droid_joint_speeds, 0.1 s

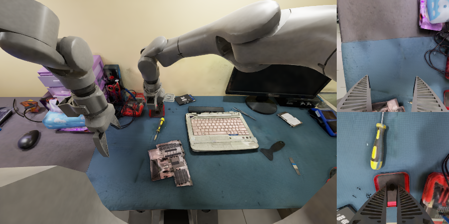R joints 22 8 -123 -52 -3 23 57, 432 93 21, 23 -1 -97, 6 100 0, 25. L joints -76 60 157 -146 132 -53 38, 171 245 116, 0 0 -100, 100 -9 0, 114. Base. Head 0 44. Camera -119 24 571, 70 0 -72, 0 -100 -1

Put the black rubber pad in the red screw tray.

[0.04, -0.02, 0.00, -0.06, 0.00, -0.01, 0.00, 0.79, 0.00, 0.00, 0.00, 0.00, 0.00, 0.00, 0.00, 0.04, 0.000, 0.000, 0.00, 0.00, 0.00]
